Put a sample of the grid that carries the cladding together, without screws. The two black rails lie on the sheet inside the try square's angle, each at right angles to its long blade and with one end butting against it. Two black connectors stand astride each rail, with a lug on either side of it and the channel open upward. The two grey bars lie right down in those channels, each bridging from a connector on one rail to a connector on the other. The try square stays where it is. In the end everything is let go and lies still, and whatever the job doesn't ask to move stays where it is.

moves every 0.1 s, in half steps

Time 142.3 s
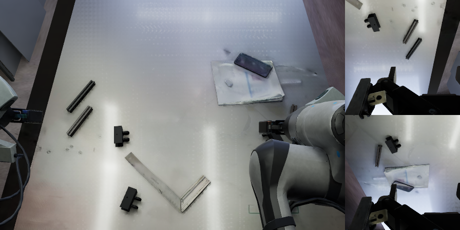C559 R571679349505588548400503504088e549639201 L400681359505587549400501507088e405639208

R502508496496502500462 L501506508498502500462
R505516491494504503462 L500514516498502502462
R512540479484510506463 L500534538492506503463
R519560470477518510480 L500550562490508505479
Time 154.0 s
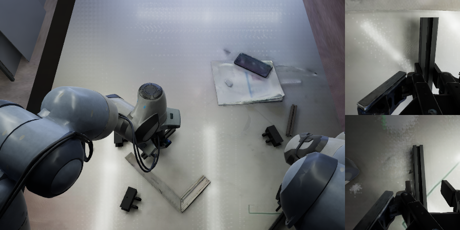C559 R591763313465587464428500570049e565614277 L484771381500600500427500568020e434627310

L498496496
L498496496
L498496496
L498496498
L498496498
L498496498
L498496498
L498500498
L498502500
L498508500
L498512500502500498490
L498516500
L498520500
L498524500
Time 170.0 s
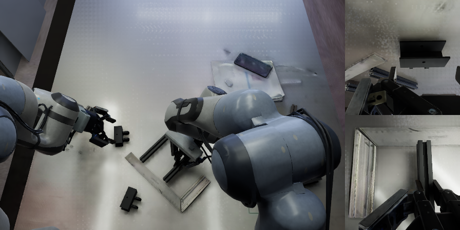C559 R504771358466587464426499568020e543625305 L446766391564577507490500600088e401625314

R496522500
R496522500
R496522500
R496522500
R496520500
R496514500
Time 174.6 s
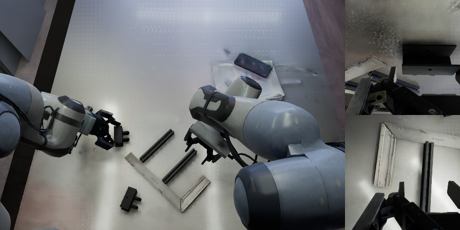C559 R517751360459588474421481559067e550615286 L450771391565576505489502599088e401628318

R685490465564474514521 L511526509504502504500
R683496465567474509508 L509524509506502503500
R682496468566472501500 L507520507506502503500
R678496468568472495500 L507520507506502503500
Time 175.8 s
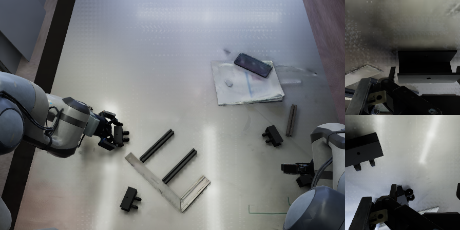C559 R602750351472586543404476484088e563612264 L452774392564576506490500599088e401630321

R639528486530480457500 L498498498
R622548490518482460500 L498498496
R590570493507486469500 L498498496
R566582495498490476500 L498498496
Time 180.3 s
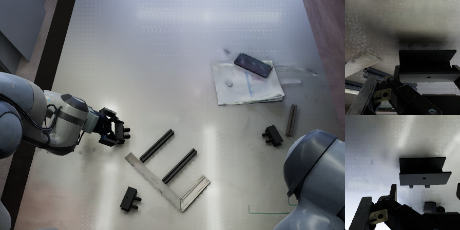C559 R622766349485585551404500473088e569618288 L453768393565576506489501599077e402627318

L506438479472500523490
L511456473461498534490
L517470470452496543490
L523482474445494554490
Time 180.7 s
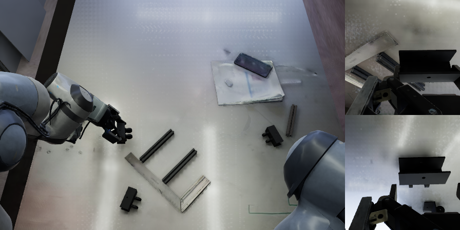C559 R622766349485584551404500473088e569618288 L456762388552585490487520597077e408624313

L530490481440492562490
L531498487441488570490
L531506493441488574490
L530516499446488580490
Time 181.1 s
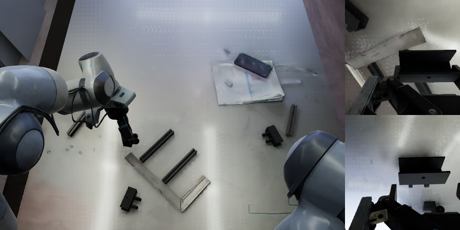C559 R622766349485584552404500473088e569618288 L462758380524590463472543586077e416626315

L528524503448488584490
L527528509455490587490
L527530513459492591490
L524532518467494588490
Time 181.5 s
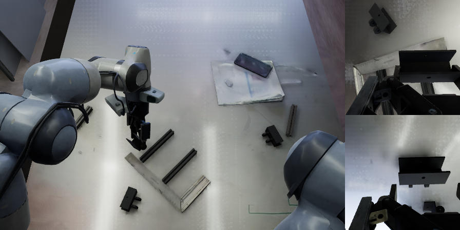C559 R622766349485584552404500473088e569618288 L469757374492579440449549571077e427638326

L520534522474496583490
L513538529483498570490
L505538532488500560490
L495536535494500545490
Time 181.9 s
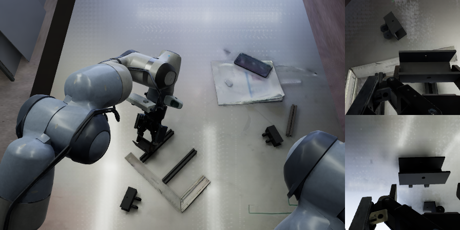C559 R622766349485584552404500473088e569618288 L474760372470564430435540564077e439655335

L489532535499502532490
L486526536504502522490
L483520534508502515490
L481514530507502513490
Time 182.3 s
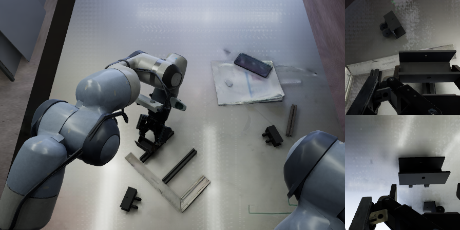C559 R622766349485584552404500473088e569618288 L474763373466560428432537563077e442663337

L481512526507504513490
L480512524507504513490
L480514524507504513490
L482514522507504511490
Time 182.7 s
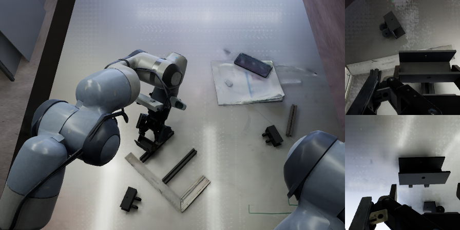C559 R622766349485584552404500473088e569618288 L474762374466560428432537563077e442663337

L482516522507504511490
L486514520505502510490
L491510513503502508490
L497506508
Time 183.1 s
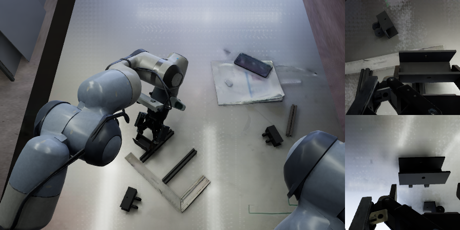C559 R622766349485584552404500473088e569618288 L472764376462560430431531565077e443665338

hold
hold
L500496498
L498496498
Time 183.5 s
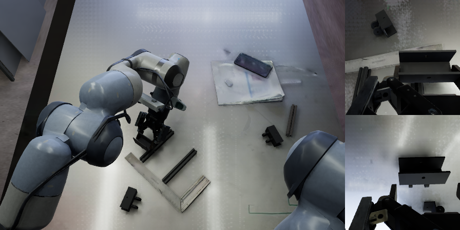C559 R622766349485584552404500473088e569618288 L472764377461560430431531565077e443667338

L498496498
L498496496
L498496496
L498496496
L498496496
L498496496
L500500496502498498490
L499502494
L501506492
L503510492
L505514491
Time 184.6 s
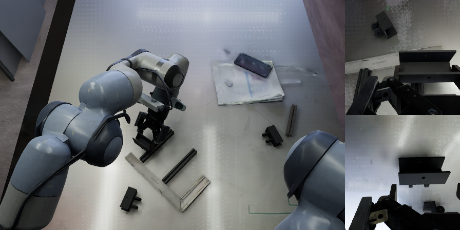C559 R622766349485584552404500473088e569618288 L472764376461560430431531565077e443666338

L507516491
L509516491
L511514491
L513512491
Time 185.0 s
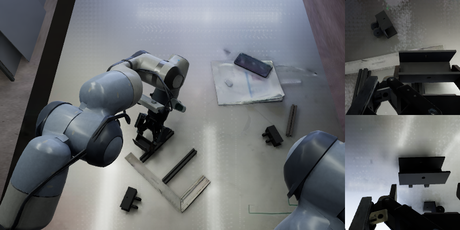C559 R622766349485584552404500473088e569618288 L472765375461560430431531565077e444666338

L515510492
L513510493
L513510493
L511510493
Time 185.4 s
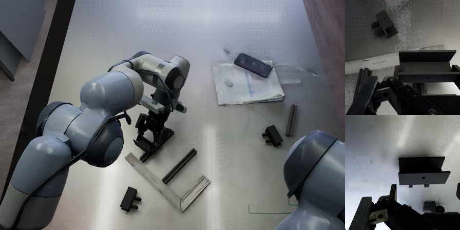C559 R622766349485584552404500473088e569618288 L472765375460560430431531566077e444666338

L512510495
L512508495
L512508495
L512508495
L509506493
L509502493
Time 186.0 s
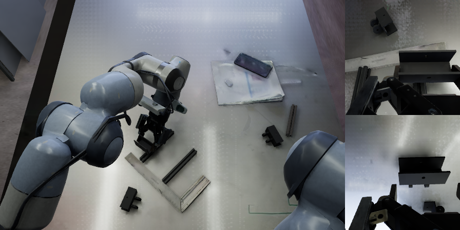C559 R622766349485584552404500473088e569618288 L473767375461561431431530566077e444666338

L507500493
L506498495
L504498498
hold
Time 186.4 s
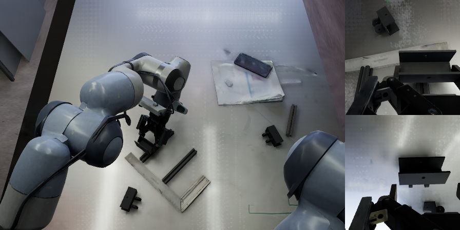C559 R622766349485584552404500473088e569618288 L474766374461561431431530566077e444665337

hold
hold
hold
hold
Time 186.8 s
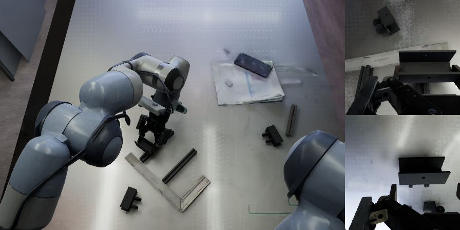C559 R622766349485584552404500473088e569618288 L474766374462561431430531565077e444665337

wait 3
L504502498
L506504497
L506506497500498500490
L506506497
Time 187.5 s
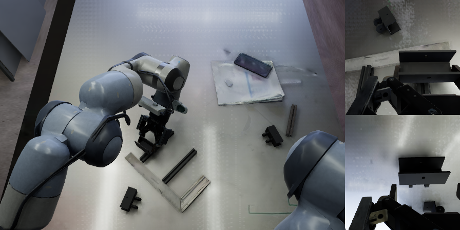C559 R622766349485584552404500473088e569618288 L474766374462561431430531565077e443665337

L504508498502496502490
L504510496
L504512496504496504490
L502510496505498506490
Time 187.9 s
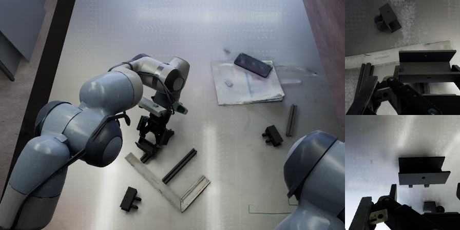C559 R622766349485584552404500473088e569618288 L474767374463562431429529564077e443665337

L500508496507498507490
L500506496509500511490
L500504498511502513490
L500504498516502517490
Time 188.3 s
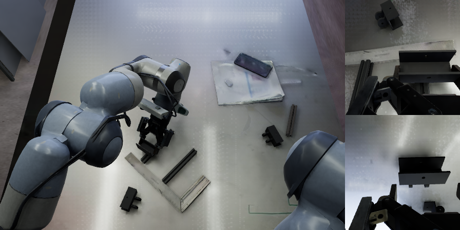C559 R622766349485584552404500473088e569618288 L475768373463562431427526563077e444664337

L496506498518504520490
L492506501518506522490
L486506503520510522490
L484506506521512524490
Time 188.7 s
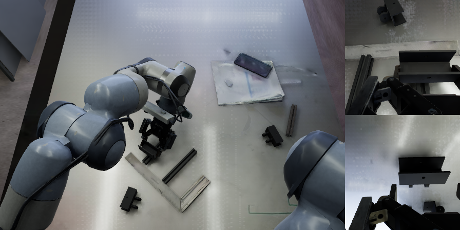C559 R622766349485584552404500473088e569618288 L477769371459564435424515563077e446663335

L483504508520512522490
L481504510518514522490
L479504514516512518490
L478502516514512515490
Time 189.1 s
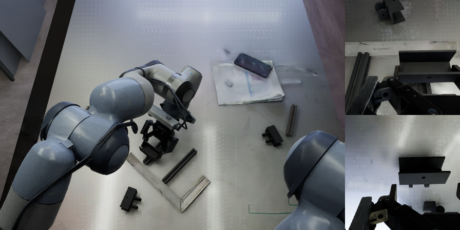C559 R622766349485584552404500473088e569618288 L477770371454564439424507565077e449662333

L478500516511512513490
L478498516509510511490
L478496518507510509490
L480496518507510507490
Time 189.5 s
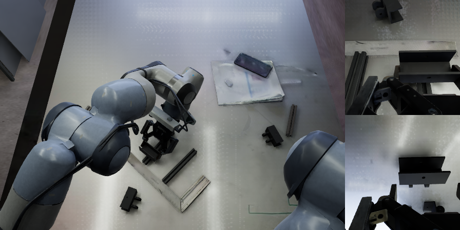C559 R622766349485584552404500473088e569618288 L476770371451564441425503566077e449662333

L483496516507508507490
L489498509504506504490
L492500505
L496502502
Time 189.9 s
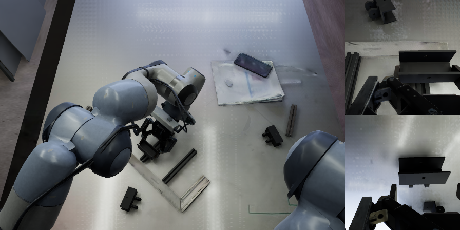C559 R622766349485584551404500473088e569618288 L475770373448565445427499568077e450661332

hold
hold
hold
hold
hold
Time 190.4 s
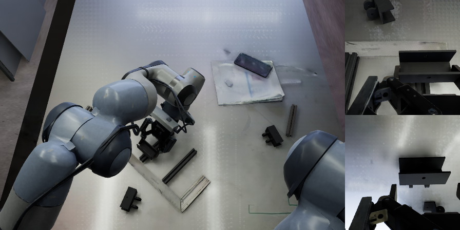C559 R622766349485585551404500473088e569618288 L474770373447565445427499568077e450661332

R500500502 L502500498498500498514
R502502504 L502500498498500498512
R503506506 L502500498498500498512
R503510508 L502500498498500498507
